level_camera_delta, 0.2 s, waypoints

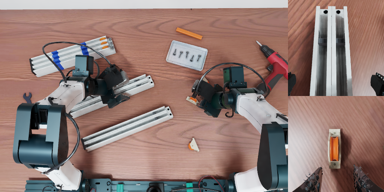R 183 869 290, -43 87 25, 51 0 86, 35. L -113 843 339, 66 71 24, 36 -2 -93, 81. Camera 900, -4 94 34, 100 4 0

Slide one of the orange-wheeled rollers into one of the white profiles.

R499512495497500502499 L498512498500500500499
